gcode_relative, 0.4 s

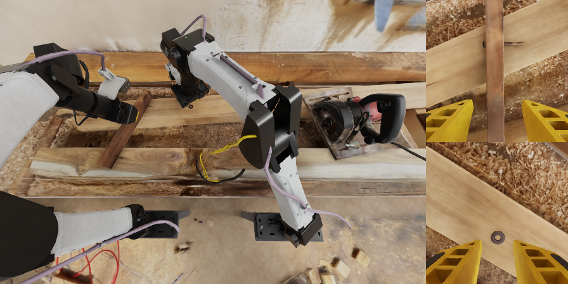R 416 104 110, 20 19 -96, 60 -80 -3, 32. L 338 305 143, 38 -11 -92, -30 -95 -1, 51. Camera 58 7 553, 40 1 -92, 1 -100 -1

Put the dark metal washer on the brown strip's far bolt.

T1 G91 G1 X0.1 Y-1.0 Z2.0 A0.2 B0.1 C0.0 S32.2
T2 G91 G1 X-0.6 Y0.4 Z-0.3 A0.0 B0.0 C0.0 S49.6
